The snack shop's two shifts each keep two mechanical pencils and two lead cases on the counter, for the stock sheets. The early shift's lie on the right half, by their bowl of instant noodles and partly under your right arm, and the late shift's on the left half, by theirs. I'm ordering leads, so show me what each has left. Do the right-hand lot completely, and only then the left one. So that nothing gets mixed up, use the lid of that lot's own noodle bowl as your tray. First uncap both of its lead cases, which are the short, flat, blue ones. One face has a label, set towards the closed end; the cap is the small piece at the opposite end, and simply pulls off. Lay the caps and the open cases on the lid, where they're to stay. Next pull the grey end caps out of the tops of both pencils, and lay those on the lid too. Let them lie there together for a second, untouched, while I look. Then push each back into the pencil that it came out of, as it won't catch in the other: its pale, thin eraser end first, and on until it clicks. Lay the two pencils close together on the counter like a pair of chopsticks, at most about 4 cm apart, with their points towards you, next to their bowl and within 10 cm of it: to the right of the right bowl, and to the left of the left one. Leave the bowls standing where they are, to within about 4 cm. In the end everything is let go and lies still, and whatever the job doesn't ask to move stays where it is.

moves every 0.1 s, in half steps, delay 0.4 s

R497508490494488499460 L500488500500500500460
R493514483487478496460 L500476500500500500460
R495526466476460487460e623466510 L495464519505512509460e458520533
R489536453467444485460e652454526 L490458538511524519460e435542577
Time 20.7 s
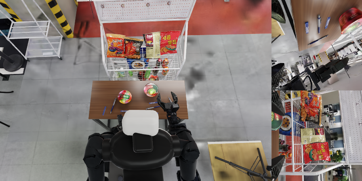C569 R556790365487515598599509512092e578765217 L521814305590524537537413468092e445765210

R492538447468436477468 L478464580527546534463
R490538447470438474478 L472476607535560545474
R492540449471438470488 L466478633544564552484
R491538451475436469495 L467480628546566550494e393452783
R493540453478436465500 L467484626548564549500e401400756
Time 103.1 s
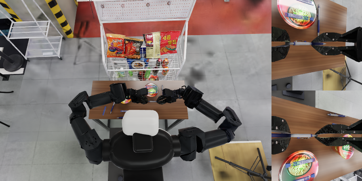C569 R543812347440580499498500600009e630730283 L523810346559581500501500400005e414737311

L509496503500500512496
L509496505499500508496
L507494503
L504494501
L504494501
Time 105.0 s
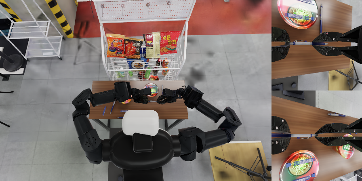C569 R543812347439579499498499600009e630730283 L524809347555584501502500400005e418735314

R506504499 L497502496
R504504499 L497502496
R504504499 L498502500501498504496
R504502499 L499502504499498506496
L499500504
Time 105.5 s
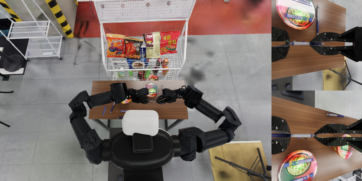C569 R542812347439579499498499600009e630730283 L523809346559581501501500400005e414736311

L499500506
L501500504501500508496
L504500501500500514496
L502500502502500510496
hold
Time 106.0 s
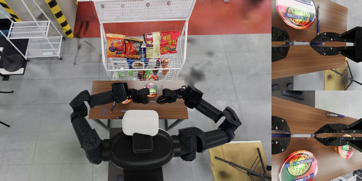C569 R543812347439579499498500600009e630730283 L524809346557582501502500400005e416736313

hold
hold
hold
hold
hold
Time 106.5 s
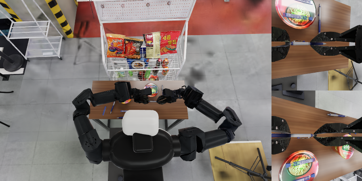C569 R543812347439580499498500600008e630730283 L524809346551586501502500400005e422735316

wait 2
L500500502500498510496
L502500500499498518496
L508498501499500518496
L508500501500500514496
L508500501499500506496
L506500501
L504500501
L504500499
L504500499
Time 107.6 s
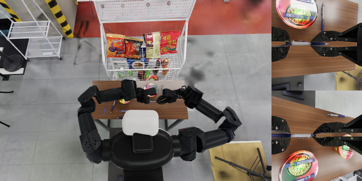C569 R543812347440580499498500600008e630730283 L525809346541591501502500400005e428733319

L504500499
L504500499
L504500499
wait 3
L502500500500500500514
L502500500500500500513
L502500500502500500511
L496502501500500502505
R505502503 L492504501
R504502501 L492504501
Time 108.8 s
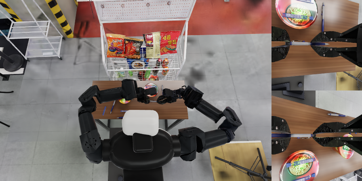C569 R543812347439580499498500600008e630730283 L526809346542591501502500400012e429733320

L496502501
hold
L490496502
L482490501
L476486500
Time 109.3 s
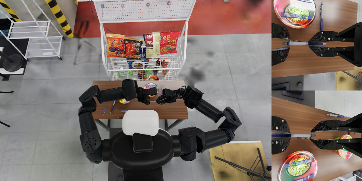C569 R543812346439579499498500600008e630730283 L526809346541591500502500400016e428733320

L480484499
L488490500
L496494501
hold
hold
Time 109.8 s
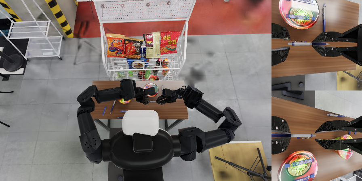C569 R543812346439579499498500600008e630730283 L522807346541591501502500400016e426732319

R509500505500504498493 L481498495500500500507
R517500507500510498493 L462498490500500500507
R527494520499532496493 L422498479500500500506
R532492527499552494493 L394498470
R533490533499564492493 L375500464
R529490534497568490493 L377498464500504500500
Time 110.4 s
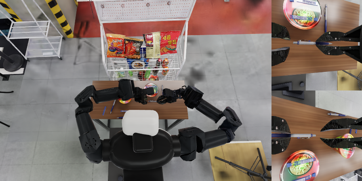C569 R545812348440580501502500600008e630729282 L518806346541591501502500400020e419730316

R530488536495570491493 L379498464
R528484540495570493493 L376500466
R529492542495570495493 L381506465
R531500544493572495493 L386512467500502502500
R533532542491574495493e461580510 L425550473
